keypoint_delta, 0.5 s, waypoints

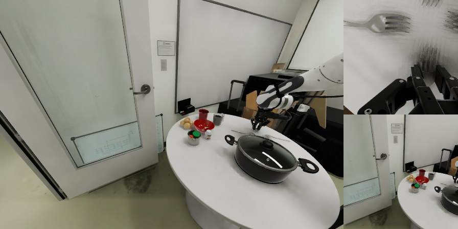R 685 514 747, 0 100 -1, -97 0 24, 24. Camera 537, 1 47 88, 100 -1 0

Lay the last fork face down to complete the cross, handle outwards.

R500502499518500496482500505
